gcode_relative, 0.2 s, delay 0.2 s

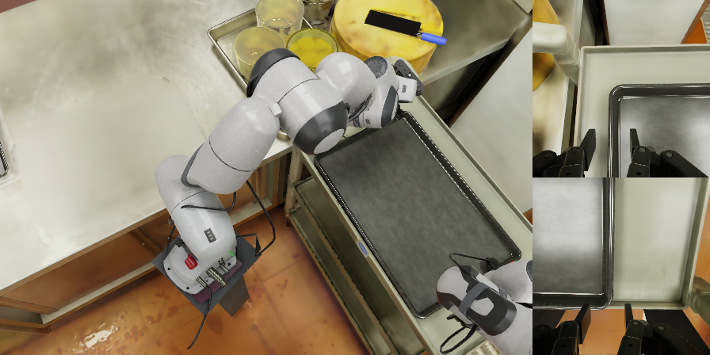R 289 -261 183, -13 4 -99, -31 -95 0, 40. L 720 206 183, 46 -17 -87, -35 -94 0, 39. Camera -115 19 1284, 30 28 -91, 67 -74 0

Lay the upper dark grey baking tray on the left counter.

T1 G91 G1 X-1.6 Y0.9 Z-5.8 A0.0 B0.0 C0.0 S39.4
T2 G91 G1 X3.7 Y-1.3 Z-5.9 A0.3 B0.3 C0.1 S39.8
